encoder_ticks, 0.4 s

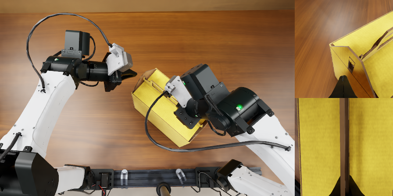R joints 36 72 71 -67 -3 -10, 213 -77 214, 25 26 -93, 72 -69 -1, 4. L joints -6 91 70 -44 56 57, 326 69 223, 15 -85 -50, -98 -18 3, 0. Camera 61 29 791, 31 -1 -95, -2 -100 0
2452,2872,2852,1287,2009,1932,4,1984,3080,2848,1551,2680,2701,0

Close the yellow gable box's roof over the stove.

2452,2872,2852,1288,2009,1932,0,1982,3072,2842,1556,2675,2698,0
